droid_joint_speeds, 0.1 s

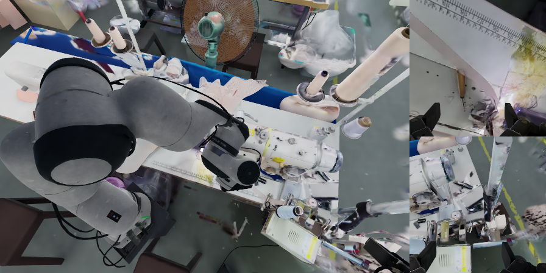R joints -1 -64 -9 -162 -5 126 -6, 349 -354 397, 48 2 -88, 2 -100 -1, 89. L joints 9 13 -41 -145 60 144 51, 410 105 72, 27 28 -92, -71 71 1, 89. Camera 134 23 920, 34 26 -91, 61 -79 0

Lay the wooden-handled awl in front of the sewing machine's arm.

[0.00, 0.00, 0.00, 0.00, 0.00, 0.00, 0.00, 0.00, -0.04, 0.10, 0.07, 0.06, 0.19, 0.01, -0.06, 0.00]
